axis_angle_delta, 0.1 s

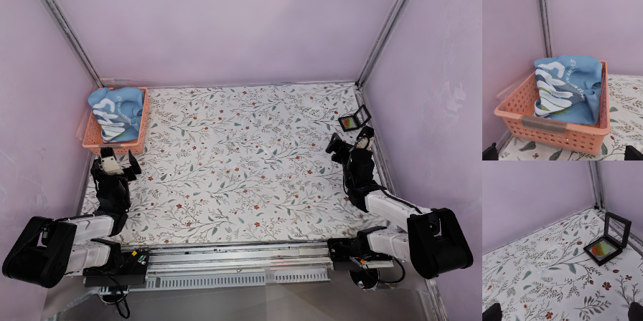R 348 -383 159, 96 -16 -24, -24 -92 -31, 94. L 322 401 156, 96 26 -8, 26 -97 -6, 94. Camera -180 9 995, 49 -3 -87, -5 -100 0

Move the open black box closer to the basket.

right position: 2.8 -1.7 -0.7; rotation: 0.12 0.32 -0.94 15.9
